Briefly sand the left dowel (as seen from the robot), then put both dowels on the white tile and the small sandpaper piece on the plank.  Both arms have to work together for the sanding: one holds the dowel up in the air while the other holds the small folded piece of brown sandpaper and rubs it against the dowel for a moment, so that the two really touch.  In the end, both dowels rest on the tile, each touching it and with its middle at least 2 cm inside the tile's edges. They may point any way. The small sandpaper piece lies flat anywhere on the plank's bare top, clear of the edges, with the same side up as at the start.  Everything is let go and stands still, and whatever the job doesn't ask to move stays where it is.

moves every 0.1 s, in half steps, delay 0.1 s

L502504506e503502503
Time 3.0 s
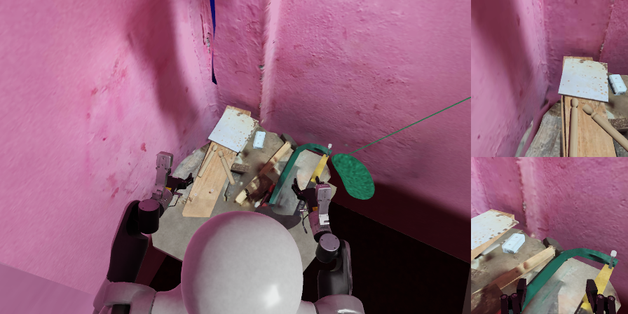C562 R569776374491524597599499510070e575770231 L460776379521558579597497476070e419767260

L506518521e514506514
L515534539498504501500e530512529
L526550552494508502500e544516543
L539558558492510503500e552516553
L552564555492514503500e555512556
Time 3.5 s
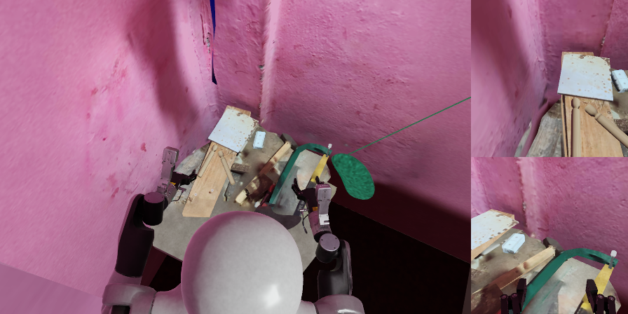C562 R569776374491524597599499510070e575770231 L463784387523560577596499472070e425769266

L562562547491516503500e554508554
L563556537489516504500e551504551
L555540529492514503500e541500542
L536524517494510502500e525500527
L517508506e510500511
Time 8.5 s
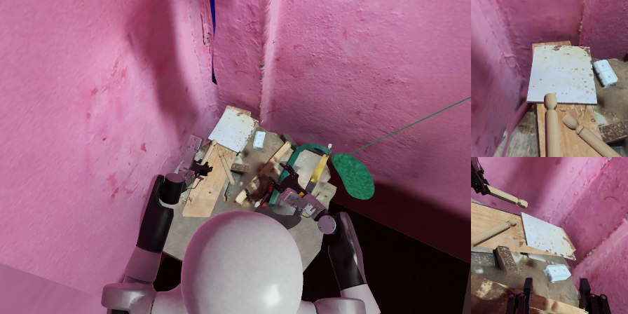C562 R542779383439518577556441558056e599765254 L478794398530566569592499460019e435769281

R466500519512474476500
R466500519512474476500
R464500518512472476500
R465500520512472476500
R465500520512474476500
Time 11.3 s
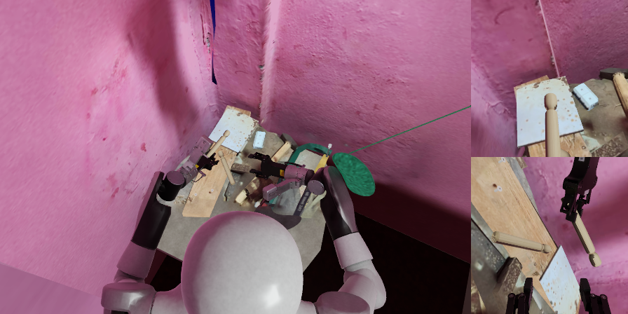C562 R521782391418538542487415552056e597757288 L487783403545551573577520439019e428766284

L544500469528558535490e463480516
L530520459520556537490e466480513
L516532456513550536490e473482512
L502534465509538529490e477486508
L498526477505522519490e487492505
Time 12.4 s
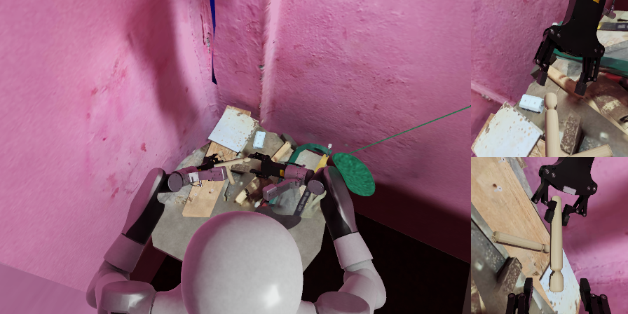C562 R521782391418538542487415552056e597757288 L496786393563557553521553418019e419761288

R489506506500500500485
R477510513500500500489
R471510515
R476506509
R482506509
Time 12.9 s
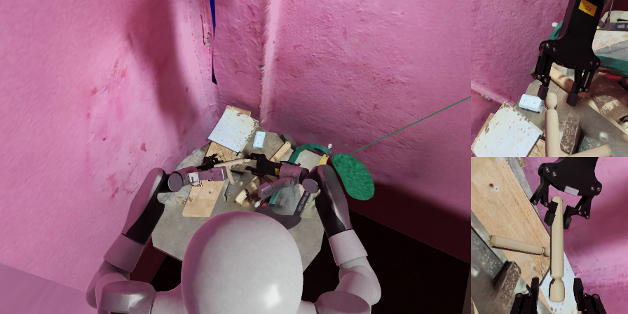C562 R517784393418539542487415552041e594757290 L496787392563557553521553418019e419761288

R482506509
R482504509
R486504507
R488504507
R487504505
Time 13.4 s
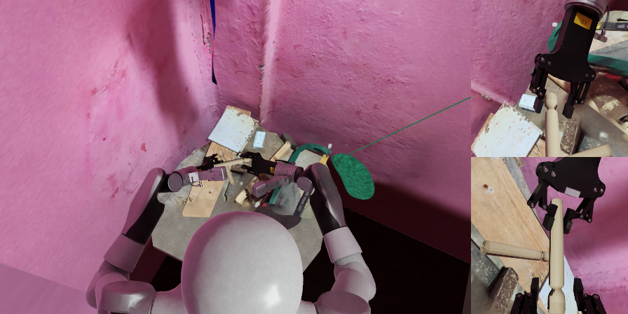C562 R513785395418539542487415552041e591757292 L496787392563557553521553418019e419761288

R487504505
R491504503
R494500502500498500460
R498500501500498500460
R500498500501500502472
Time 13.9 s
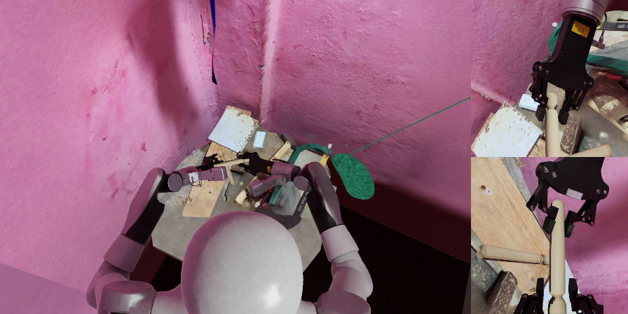C562 R511786396418539542486415552024e589757294 L496787392563557553521553418019e419761288

R500500500501500502482
R500500500500500500482
R500500500500500500482
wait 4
L500500500500500500527
L500500500500500500527
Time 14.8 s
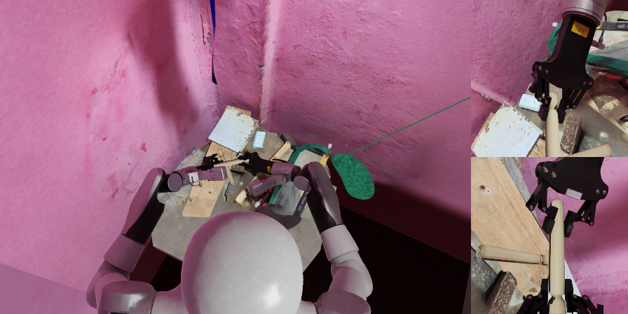C562 R511786396418538542487415551019e589757294 L496787393563557553521553418020e419761288

L500500500500500500523
L500500500500500500506
hold
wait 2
L492494495
L482488487
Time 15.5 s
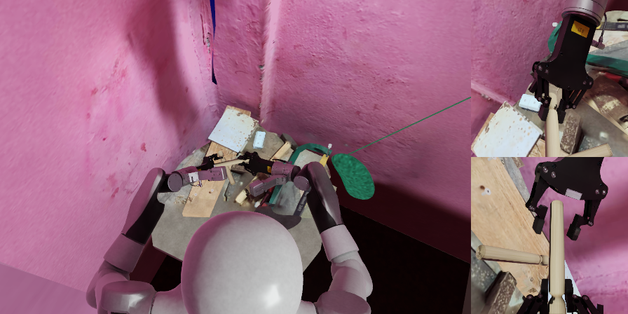C562 R511786397417538542487415551019e589757294 L496786392563557553521553418045e418761288

L466478476
L451472467498496501500
L445480471495486498512
L444492476493480492512
L446506482490474489508
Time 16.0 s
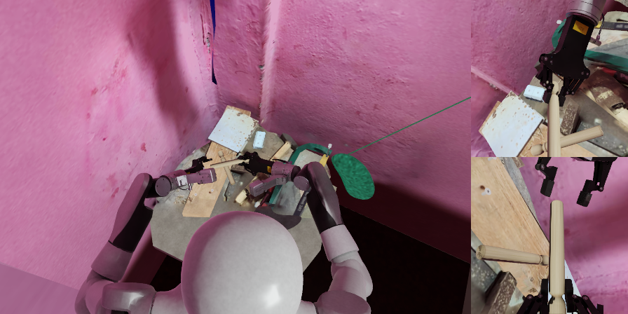C562 R511786397417538542487415551019e589757294 L486781387561557555527551418051e412760281

L444514487487468488500
L448518487486466486500
L450518486486466484500
L450516486486466484500
L449516489486466486500
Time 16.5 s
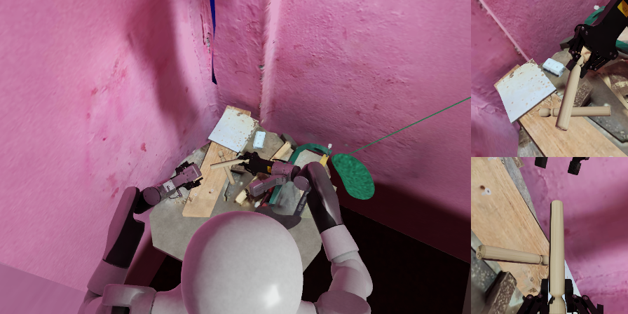C562 R511786397417538542487415551019e589757294 L472784384550557565555537425056e413763269

L451516488486466486500
L451516488486466486500
L449514489486464486500
L449514489486464486500
L452520486486466486500
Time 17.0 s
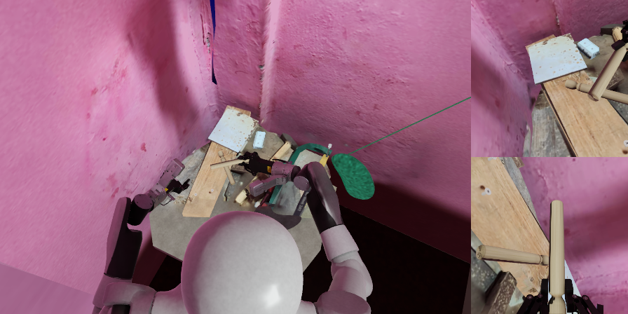C562 R511786397417538542487415551019e589757294 L458788382535561571580521443056e419767260

L453526483486468486500
L461540476489472487500
L469548475491476488500
L482540479493484492500
L485534482493488494500
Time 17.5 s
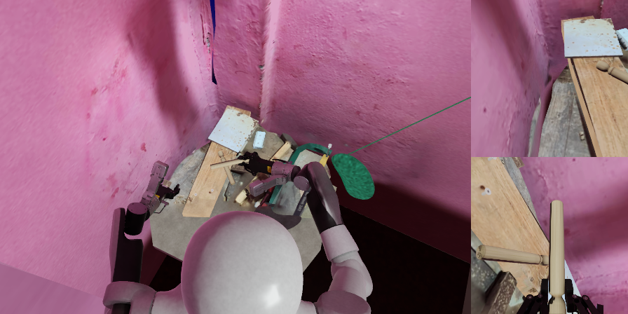C562 R511786397417538542487415551019e589757294 L448797377524565573593507463056e429770253

L486530484496490495500
L487530483496490495500
L489524487496492495500
L492520490497494497500
L493516492
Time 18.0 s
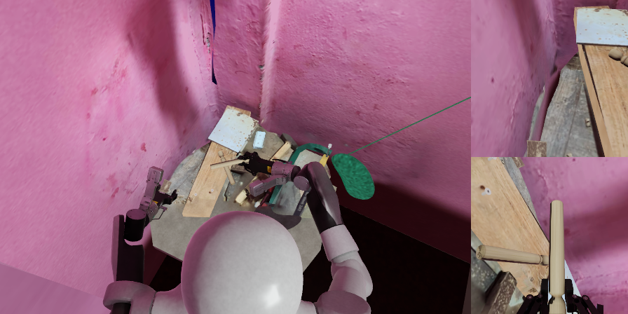C562 R511786397417538542487415551019e589757294 L445803374521566572595503470056e433770249

L495514493497496499500
L493514492497494499500
L493514492497494497500
L493516492497496497500
L496510495
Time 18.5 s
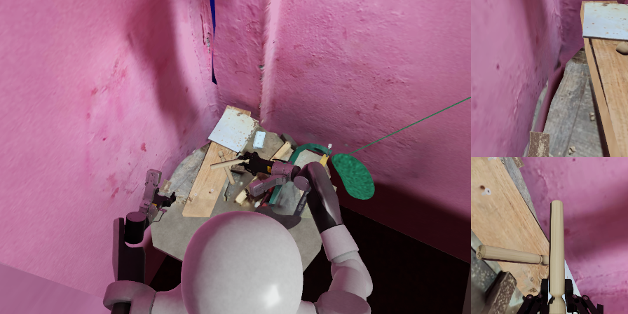C562 R511786397417538542487415551019e589757294 L443806372519567572597501474056e435770248

L499506496
hold
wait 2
L500504504500496500500
L497508510500494500500
L497506514502492499500
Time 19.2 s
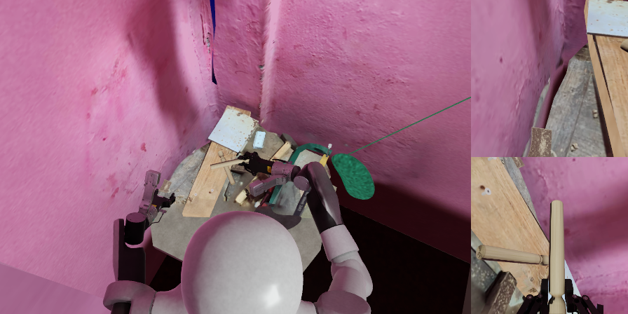C562 R511786397417538542487415551019e589757294 L442808372517568572597500477056e436771248

L497504516502492499500
L499506515502494499500
L497506516500494500500e500502511
L497506514500494500500e498502511
L497504516500494500500
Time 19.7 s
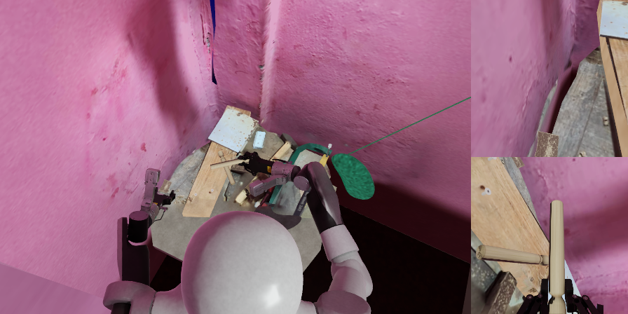C562 R511786397417538542487415551019e589757294 L441810375513567573598500482056e439772250

L499504515
L504504516
L501506515
L502504516502498499500
L502504516e485500512
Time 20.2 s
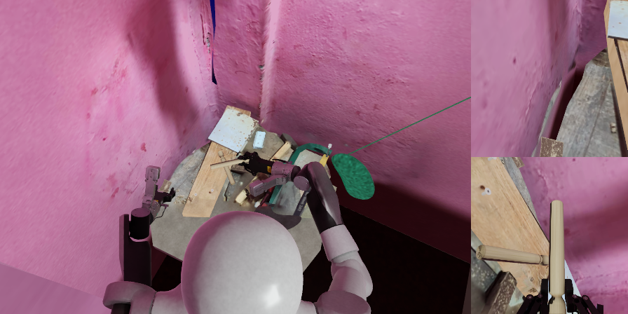C562 R511786397417538542487415551019e589757294 L441811379511567573599500485056e440772252

L504506516e481498513
L501506515
L504504516
L502506512
L500510506
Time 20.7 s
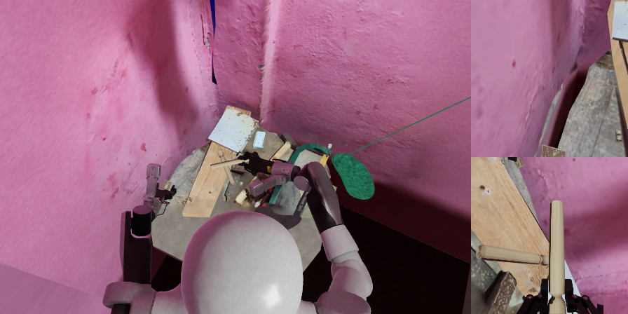C562 R511786397417538542487415551019e589757294 L441813382511567574599499486056e438772255

L501510502
L501510502
L503512501e485498501
L503510501e485498501
L500512500
